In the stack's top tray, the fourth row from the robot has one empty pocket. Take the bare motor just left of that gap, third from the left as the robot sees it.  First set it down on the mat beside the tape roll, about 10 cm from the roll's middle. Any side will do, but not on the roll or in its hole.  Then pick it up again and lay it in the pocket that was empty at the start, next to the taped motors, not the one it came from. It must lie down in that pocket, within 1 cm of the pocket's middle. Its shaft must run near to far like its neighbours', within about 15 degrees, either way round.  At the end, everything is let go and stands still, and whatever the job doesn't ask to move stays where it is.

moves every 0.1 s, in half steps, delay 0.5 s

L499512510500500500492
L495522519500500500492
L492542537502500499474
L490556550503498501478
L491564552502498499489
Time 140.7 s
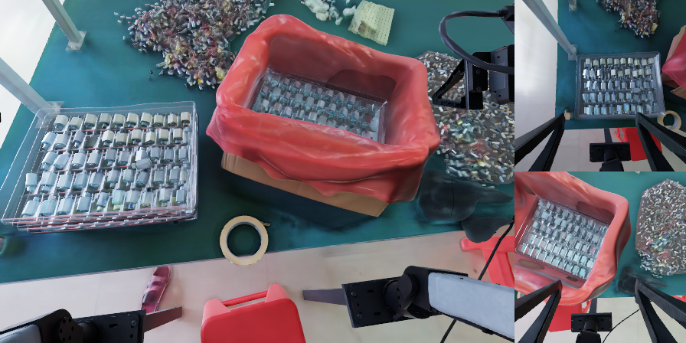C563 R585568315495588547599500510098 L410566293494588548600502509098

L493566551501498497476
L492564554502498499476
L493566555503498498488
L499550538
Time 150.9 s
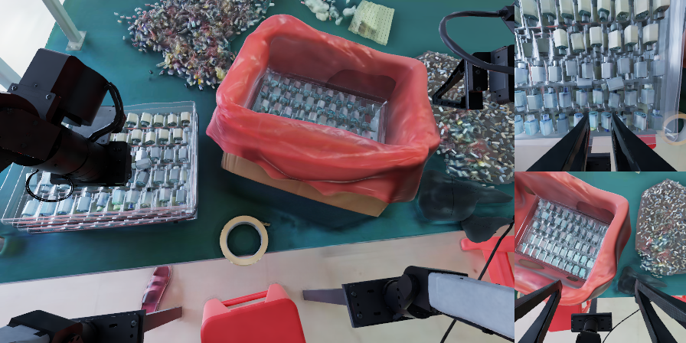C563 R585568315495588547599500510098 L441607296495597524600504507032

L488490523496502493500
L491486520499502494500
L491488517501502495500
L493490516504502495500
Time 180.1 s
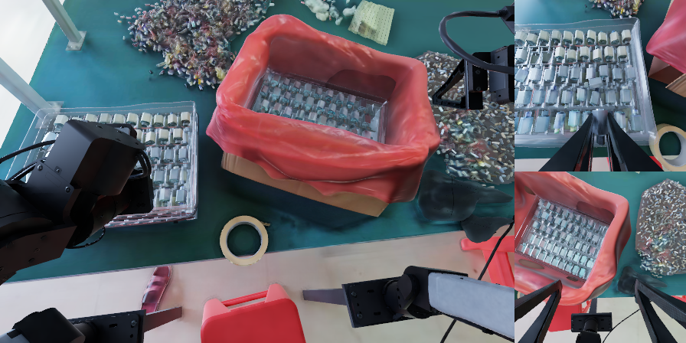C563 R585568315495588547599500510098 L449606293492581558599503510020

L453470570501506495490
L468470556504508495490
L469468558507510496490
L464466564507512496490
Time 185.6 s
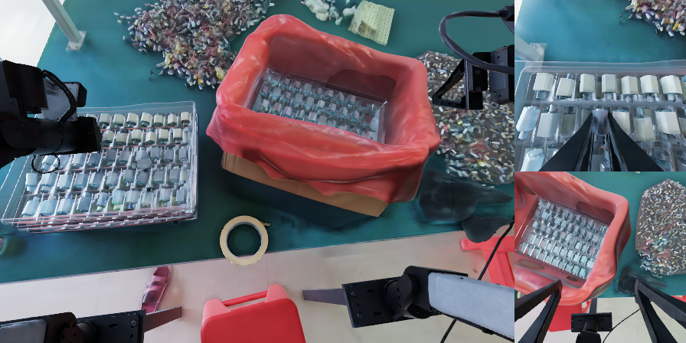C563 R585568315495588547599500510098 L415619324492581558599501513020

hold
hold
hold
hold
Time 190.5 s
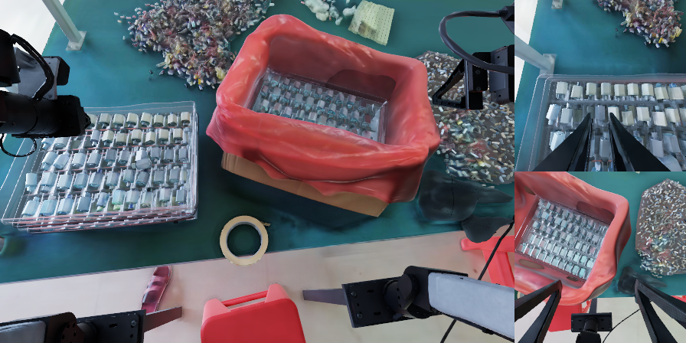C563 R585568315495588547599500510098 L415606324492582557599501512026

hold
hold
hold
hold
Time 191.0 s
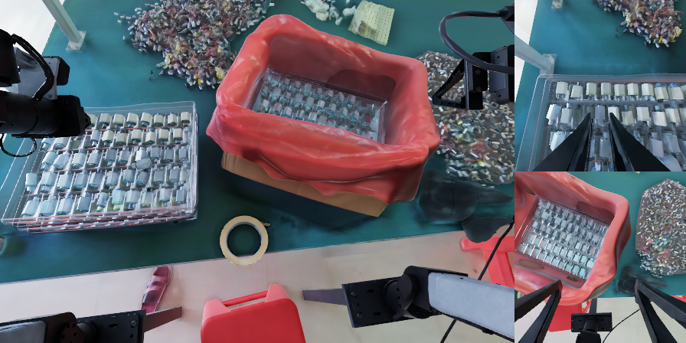C563 R585568315495588547599500510098 L415606324492582557599501512026

done
